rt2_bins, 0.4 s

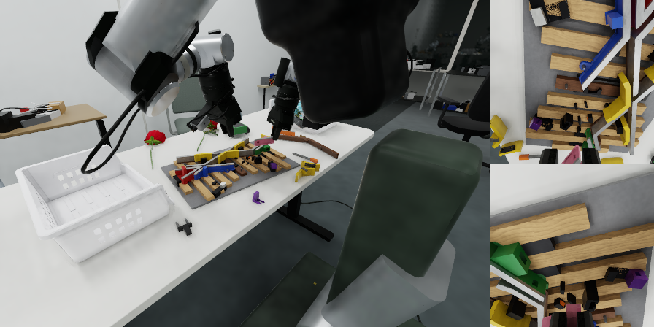R 225 -166 107, 11 26 -96, -92 38 0, 9. L 240 57 190, 0 -25 -97, 100 0 0, 19. Camera -295 509 447, 62 -62 -48, -70 -71 0

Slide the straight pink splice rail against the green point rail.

0 126 114 118 127 128 113 255 128 128 128 128 128 128 200
